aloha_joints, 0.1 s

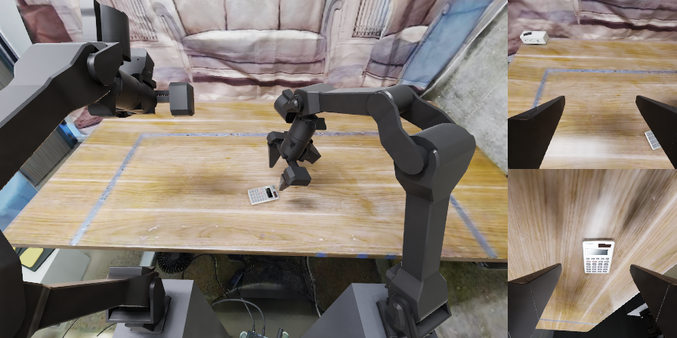R joints 27 116 90 -60 -20 102, 331 -19 71, -9 33 -94, -96 -26 0, 86. L joints 1 70 73 -45 0 -1, 348 253 279, 75 1 -66, 2 -100 1, 86. Camera -97 27 547, 69 3 -72, 2 -100 -2
[0.010, 1.215, 1.279, -0.785, -0.002, -0.016, 1.00, 0.465, 2.022, 1.575, -1.051, -0.343, 1.780, 1.00]

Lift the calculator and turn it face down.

[0.008, 1.215, 1.273, -0.780, -0.010, -0.028, 1.00, 0.469, 2.026, 1.565, -1.036, -0.344, 1.783, 0.91]
